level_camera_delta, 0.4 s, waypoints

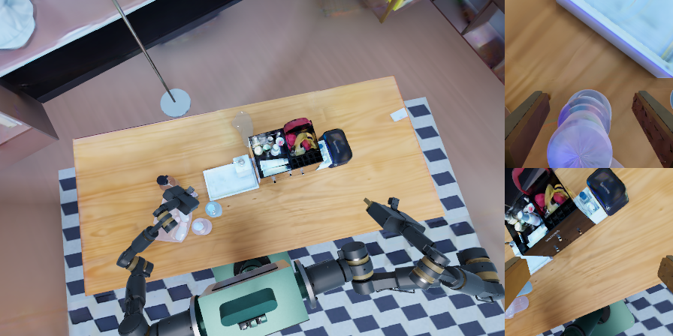R 418 986 91, -17 82 55, 90 36 -25, 72. L -293 1396 180, 28 89 37, 80 0 -60, 48. Camera 1475, 0 98 22, 100 0 0

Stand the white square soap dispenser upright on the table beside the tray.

R500500500 L501476500501500499499
